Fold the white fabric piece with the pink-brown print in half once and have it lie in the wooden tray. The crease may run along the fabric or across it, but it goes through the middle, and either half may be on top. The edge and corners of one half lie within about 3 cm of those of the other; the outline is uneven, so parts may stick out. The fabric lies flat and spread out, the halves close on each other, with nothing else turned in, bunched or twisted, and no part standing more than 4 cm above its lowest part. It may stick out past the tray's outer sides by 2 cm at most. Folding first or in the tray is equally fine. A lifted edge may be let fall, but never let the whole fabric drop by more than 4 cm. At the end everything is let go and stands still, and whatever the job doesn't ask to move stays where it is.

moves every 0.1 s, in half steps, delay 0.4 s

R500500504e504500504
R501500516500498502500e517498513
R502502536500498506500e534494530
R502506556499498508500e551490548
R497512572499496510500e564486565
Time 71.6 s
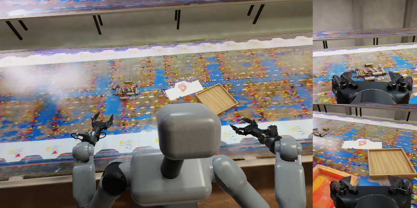C558 R614738371462557573589501546090e619706227 L418738389517525595598499483089e414747234

R494516586497494510500e572482583
R491524600495494510500e577480602
R484530613493494510500e578476620
R478540623489496509500e573472635
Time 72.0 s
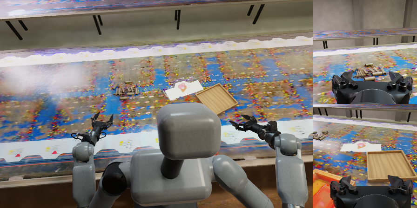C558 R615738379459555573589505546090e626705233 L418738389517525595598499483089e414747234

R471550630487496507500e566468651
R465558634486496503500e553464662
R461566636486498499500e536462671
R455568633484500495500e520462674
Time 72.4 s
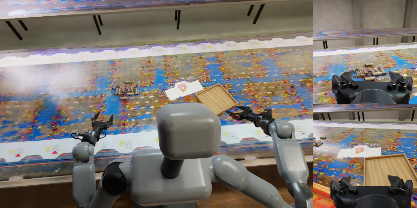C558 R614743400454554570587513547090e640701253 L418738389517525595598499483089e414747234

R451574629483500491500e502462675
R447570625485500487500e486462673
R444572616487500485500e470466666
R448556611489502483500e457464653
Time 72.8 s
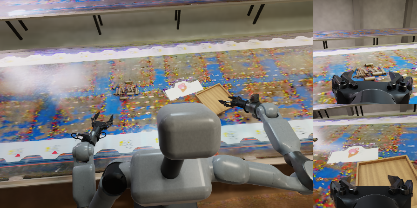C558 R610754426453559566587520544090e649694283 L418738389517525595598499483089e414747234

R451542607493502481500e446466641
R451536595495500480500e441470626
R456528583497500482500e440474608
R459518573499502484500e442478590
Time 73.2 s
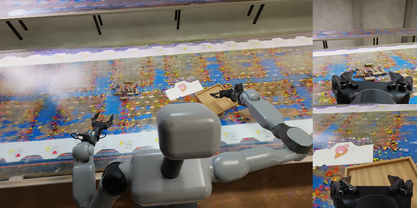C558 R602769450461569561590517539090e646688315 L418738389517525595598499483089e414747234

R468512560499502486500e449484571
R471506544501500488500e461488549
R484506525501500492500e476494528
R491506507e489498511
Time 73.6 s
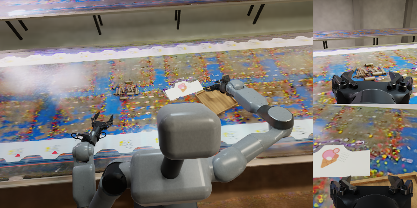C558 R595775468471575559593507537090e636682337 L418738389517525595598499483089e414747234

hold
hold
hold
hold
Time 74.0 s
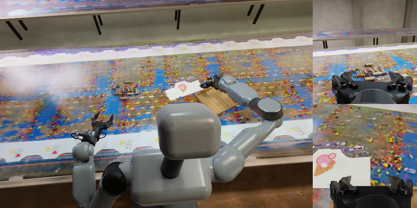C558 R591776475476577560593500536090e629680347 L418738389517525595598499483089e414747234

R497510508500500500460
R493516518500500502460
R489520519500500502460
R491518519500500500479
R491518519500498500491
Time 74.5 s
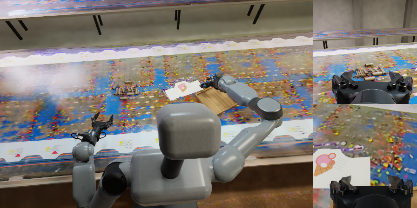C558 R591777475477577560593500536085e629680347 L418738389517525595598499483089e414747234

R491514519
R491514515e479498521
R491512513e481496519
R493510512
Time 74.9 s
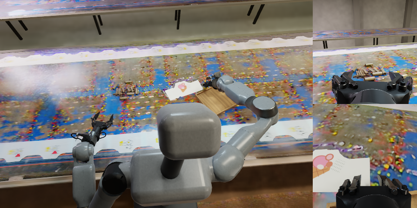C558 R590781479476577560593501536042e626682351 L418738389517525595598499483089e414747234

R495506514
R495508508
R496510506
R496508506
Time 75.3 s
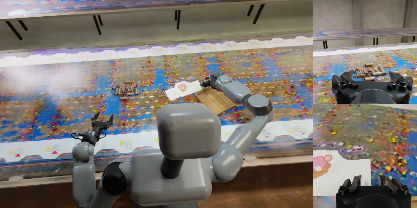C558 R588783482476577560593501536041e622682354 L418738389517525595598499483089e414747234

R496508506
R496506506
R494508506
R494508506
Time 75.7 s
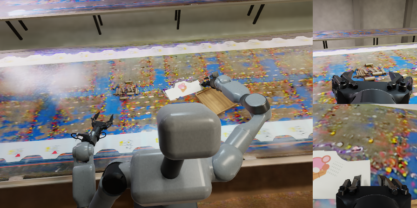C558 R588785483476577560593501536041e620683356 L418738389517525595598499483089e414747234

R494506506
R496506506
R496502504
R496504502
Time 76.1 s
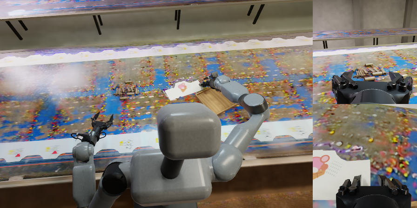C558 R588787484476577560593501536041e619684357 L418738389517525595598499483089e414747234

R496506502
R496508502
R498508502
R498504502
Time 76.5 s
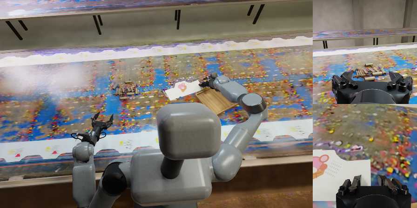C558 R587788485476577560593501536041e618685358 L418738389517525595598499483089e414747234

R498502502500500500460e494494506
R496500502500500500460e494494506
R500500500500500500471
R500500500500500500490
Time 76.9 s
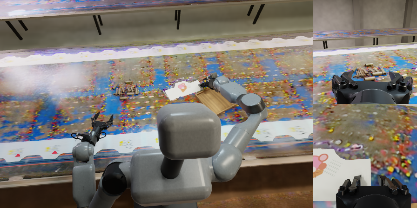C558 R587790485476577560593501536041e618686359 L418738389517525595598499483089e414747234

R500498500500500500492
R500498500500500500492
R500500500500500500492
hold
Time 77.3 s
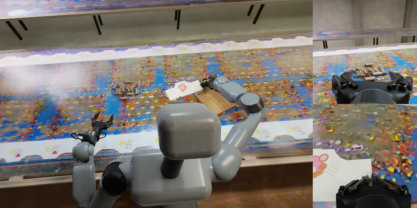C558 R587790485476577560593501536009e617686359 L418738389517525595598499483089e414747234

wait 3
R500488500
R502476498
R504468498
R506474498500502500492
R506474496500504500492
R506472494500506502493
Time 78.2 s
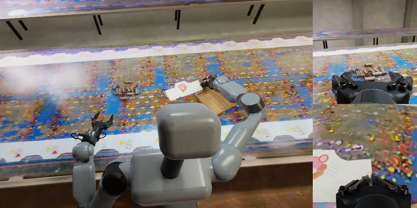C558 R587789485476577559593501536009e617685359 L418738389517525595598499483089e414747234

R506470494500506502492
R508468495500506502493
R507468492500506502493
R509468493500506502493
